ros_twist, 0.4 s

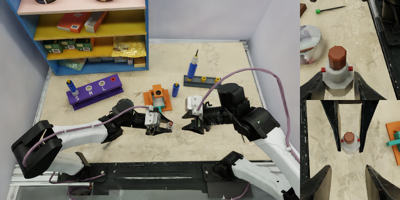R 129 -103 255, 13 86 -49, 99 -8 12, 35. L 144 -57 182, -7 -99 -10, -99 8 -12, 28. Camera -165 22 949, 49 0 -87, -1 -100 0

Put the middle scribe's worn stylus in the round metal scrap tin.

right_twist: {linear: {x: 0.009, y: 0.037, z: -0.017}, angular: {x: 0.00, y: 0.00, z: 0.01}}
right_gripper: {position: 0.035}
left_twist: {linear: {x: 0.000, y: 0.000, z: -0.001}, angular: {x: 0.01, y: 0.00, z: 0.00}}
left_gripper: {position: 0.000}
